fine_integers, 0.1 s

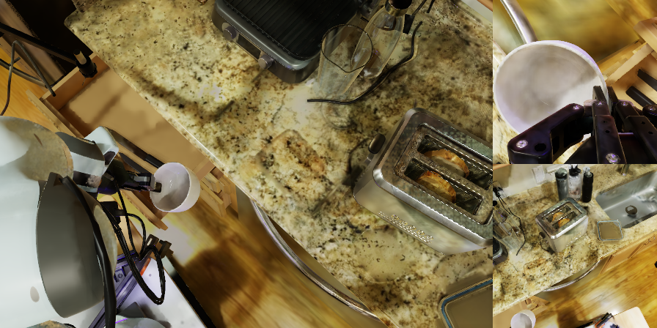R 221 260 23, 45 -34 -83, -60 57 -56, 6. Camera 238 -47 1018, 17 22 -96, 79 -61 0
22058,25962,2281,-11055,25200,-7397,622

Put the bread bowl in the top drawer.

19203,31030,-1031,-15288,23939,-6529,0
